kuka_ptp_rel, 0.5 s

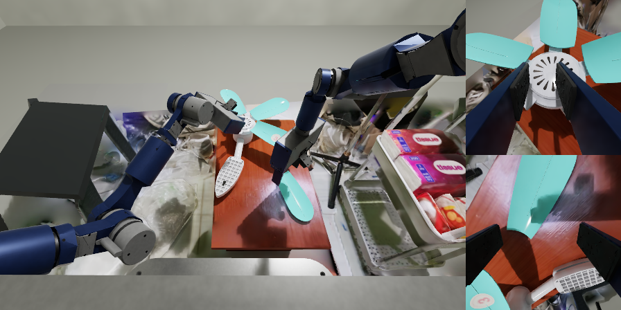R joints 22 113 76 65 32 51 130, 506 -164 93, 0 4 -100, -71 71 3, 86. L joints -126 -123 108 -62 6 58 19, 720 -21 116, 59 -49 -65, -70 -70 -11, 28. Torso joints 54. Base. Camera 120 -2 640, 63 0 -77, 0 -100 1

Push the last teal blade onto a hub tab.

R: PTP_REL {A1 0.74, A2 8.76, A3 -7.59, A4 18.92, A5 22.18, A6 -7.98, A7 4.32}
R: GRIP(86.0)
L: GRIP(29.3)
